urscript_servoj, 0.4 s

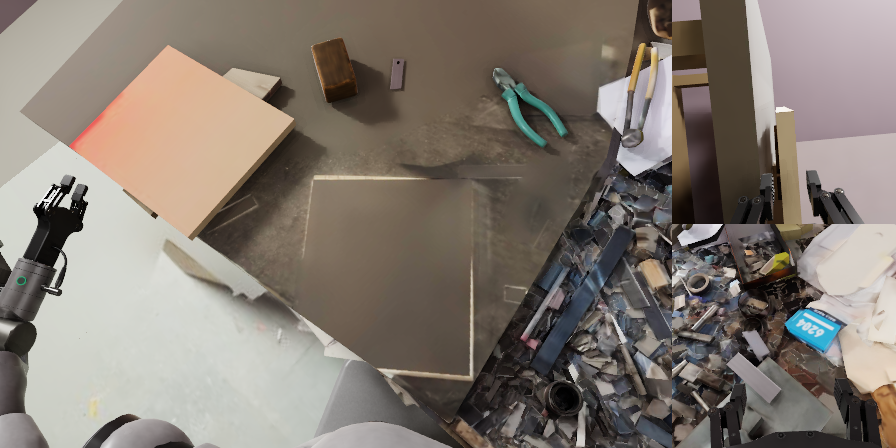R joints -46 61 64 -87 35 30 71, 360 -537 139, 71 40 -58, 48 -88 -2, 72. L joints 46 34 -54 -70 -127 48 -28, 249 675 29, 99 12 1, -1 -2 100, 28. Camera 137 51 702, 28 24 -93, 38 -92 -13
servoj([-0.7982, 1.0684, 1.1242, -1.5249, 0.6037, 0.5308, 1.2432]) # right
rq_move(0) # right
servoj([0.7963, 0.5928, -0.9380, -1.2262, -2.2118, 0.8442, -0.4859]) # left
rq_move(156) # left

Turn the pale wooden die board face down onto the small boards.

servoj([0.8291, 0.5711, -0.9576, -1.2389, -2.2018, 0.8620, -0.5079]) # left
rq_move(155) # left
